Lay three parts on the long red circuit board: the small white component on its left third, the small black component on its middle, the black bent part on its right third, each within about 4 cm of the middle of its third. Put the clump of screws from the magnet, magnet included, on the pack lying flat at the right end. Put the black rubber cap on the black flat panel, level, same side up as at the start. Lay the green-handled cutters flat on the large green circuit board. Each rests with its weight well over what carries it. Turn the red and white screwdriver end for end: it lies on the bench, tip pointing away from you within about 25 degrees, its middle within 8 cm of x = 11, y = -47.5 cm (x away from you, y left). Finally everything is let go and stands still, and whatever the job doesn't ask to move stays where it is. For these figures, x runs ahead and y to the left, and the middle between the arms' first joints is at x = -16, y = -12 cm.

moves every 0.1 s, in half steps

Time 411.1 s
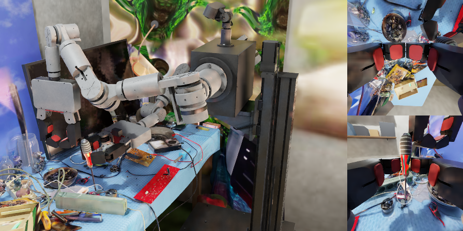C520 R418674613438511423422500563005e515623748 L393669617500600500592500461000e436598581

R496500502
R497502499
R497504499
hold
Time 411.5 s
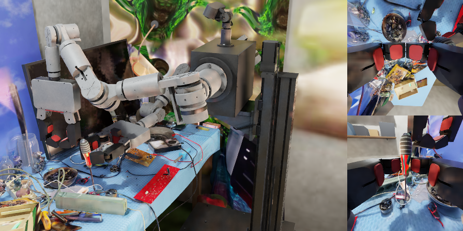C520 R417674613438511423422500563005e515623747 L393669617500600500592500461000e436598581

R500502500
R500504500
hold
R500504500
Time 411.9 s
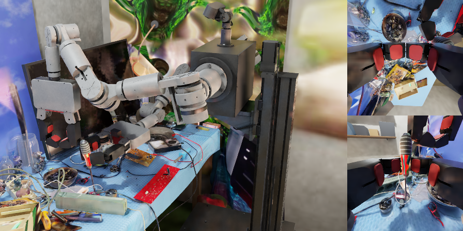C520 R417675613438511423422500563005e515623747 L393669617500600500592500461000e436598581

R500504500
R500504500
hold
hold
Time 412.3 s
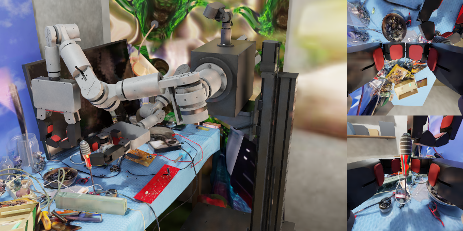C520 R417675613438511423422500563005e515623747 L393669617500600500592500461000e436598581

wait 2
R504500498
R506500498
R506500498
R506500498
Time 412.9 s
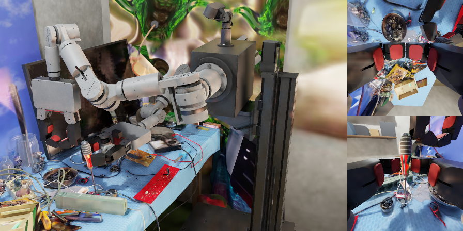C520 R418675612438511422422500562005e515624747 L393669617500600500592500461000e436598581

R504500498
hold
R503500501
R506500500
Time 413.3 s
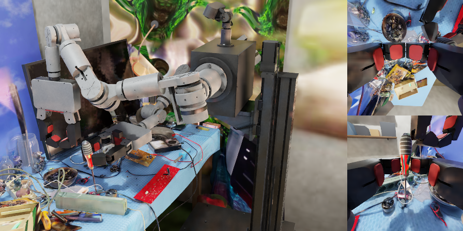C520 R419675612438511422422500562005e515624747 L393669617500600500592500461000e436598581

R504502498
R502500499
R504500498
R504500500
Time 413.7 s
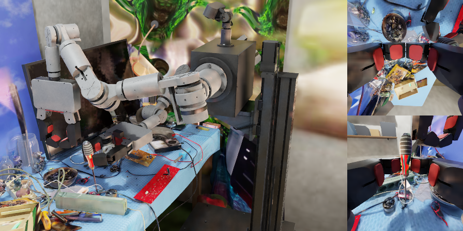C520 R420675612438511422422500562004e515624748 L393669617500600500592500461000e436598581

R504500500
R504500498
hold
hold
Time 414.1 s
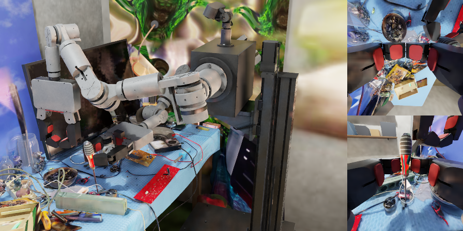C520 R420675612438511422422500562004e515624748 L393669617500600500592500461000e436598581

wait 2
R499500498
R498500494
R497500493
R498500494
R500500494
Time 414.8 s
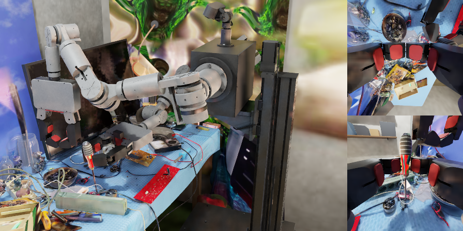C520 R419675611438511423422500563004e516625747 L393669617500600500592500461000e436598581

R500500496
R502500495
R502500495
R502500495
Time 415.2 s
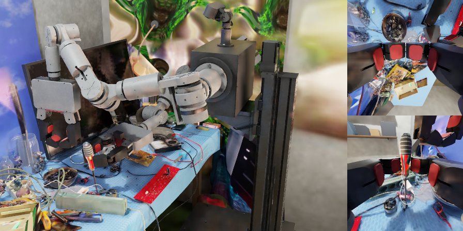C520 R420675610438511422422500562004e516625746 L393669617500600500592500461000e436598581

hold
hold
R501500497
R503500497
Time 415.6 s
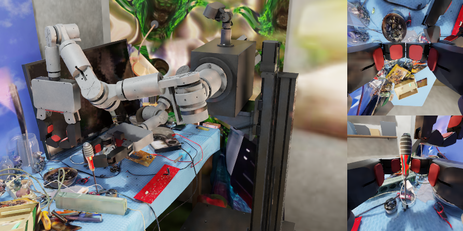C520 R420676609438511422422500563004e516625746 L393669617500600500592500461000e436598581

hold
R501500497
R503500497
R505500496
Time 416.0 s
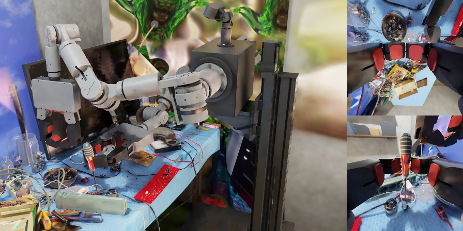C520 R421676609438511423422499563004e516625745 L393669617500600500592500461000e436598581

hold
hold
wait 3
R503500501
R506500500
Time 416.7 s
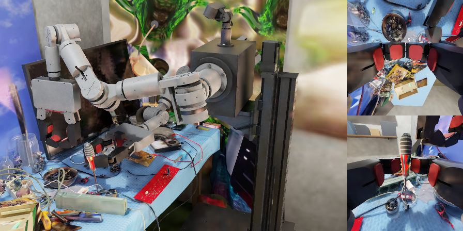C520 R421675609438511422422499563004e516625746 L393669617500600500592500461000e436598581

R506500500
R503500503
R502502506
R502502506
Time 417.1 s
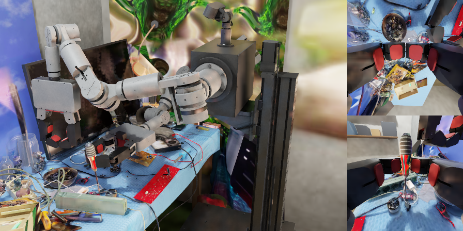C520 R423675608438511422422500562004e516626747 L393669617500600500592500461000e436598581

R502500506
R502500506
R500500504
R500500504
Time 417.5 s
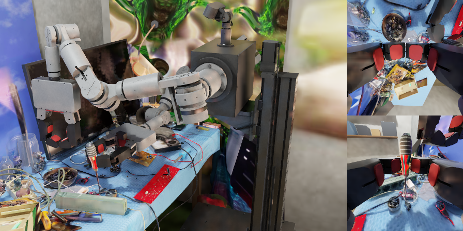C520 R423676609438511422422500562004e516626748 L393669617500600500592500461000e436598581

R502500504
R502500506
R502498504
R502498504
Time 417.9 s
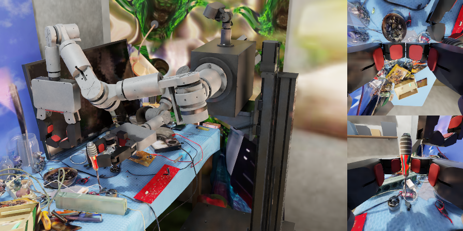C520 R424675610438511422422500562004e516626749 L393669617500600500592500461000e436598581

R502500506
R500500506
R500500504
hold
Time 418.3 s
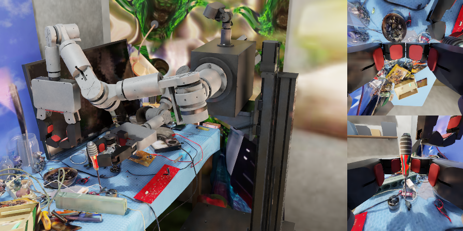C520 R424675611438511422422500562004e516626750 L393669617500600500592500461000e436598581

hold
hold
hold
R493492499
R484484498
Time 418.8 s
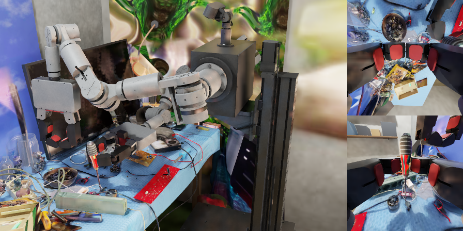C520 R423675611438511422422500563004e515625750 L393669617500600500592500461000e436598581

R487484499
R494480500
R494476502
R496478502
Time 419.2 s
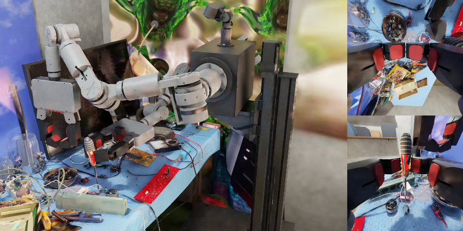C520 R421670611438511422422500562004e514622751 L393669617500600500592500461000e436598581

R507482506504500505498
R518488512507500508498
R513494512504500505498
R516498507505500507498
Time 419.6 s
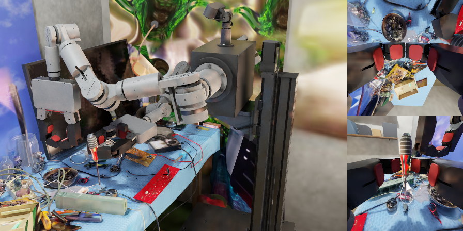C520 R424668613438511423422494562004e514621754 L393669617500600500592500461000e436598581

R525500503509500511498
R520500502507500508498
R514506497506500509498
R518506486507500512498
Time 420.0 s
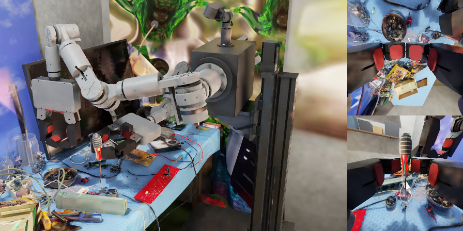C520 R428668613437510423423484562004e514622756 L393669617500600500592500461000e436598581

R516506487507500508498
R518506486507500508498
R522508485509500511498e508522493
R516506487508500510498e509526494
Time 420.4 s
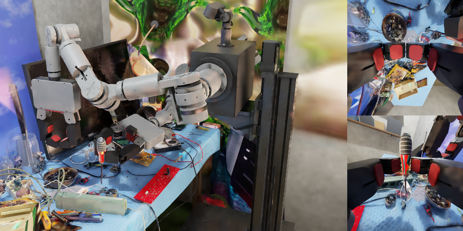C520 R431669610436510424424475560004e515625754 L393669617500600500592500461000e436598581

R520508485506500509498
R522508485508500510498
R518506486508500510498
R517508484506500510498
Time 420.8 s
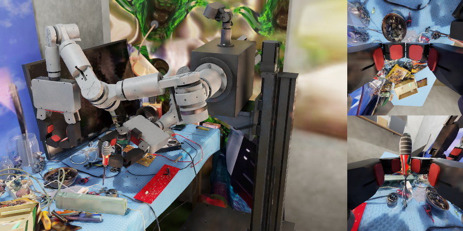C520 R436671607435510424426465558004e516628752 L393669617500600500592500461000e436598581

R519506484507500512498e512526487
R518504486507500508498e510524494
R514508488507502508498
R514510488507500508498
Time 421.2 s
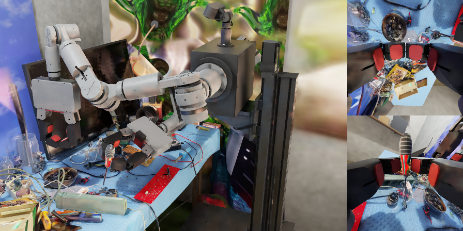C520 R439673604434510425429457556004e518632749 L393669617500600500592500461000e436598581

R517508484506500509498
R511506489505500507498e511522495
R505506491e512524497
R506512489503500503498
